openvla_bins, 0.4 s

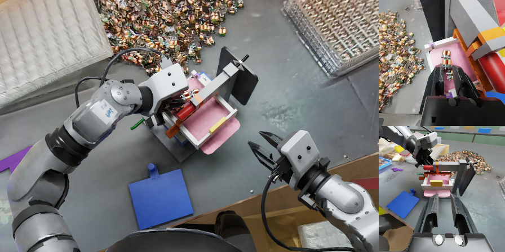R 125 26 555, -62 -53 58, 73 -65 19, 22. L -17 -60 644, 64 -11 76, 39 90 -19, 18. Camera 718, 0 -28 -96

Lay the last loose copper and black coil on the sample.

128 128 128 128 128 128 70 128 128 128 128 127 129 98
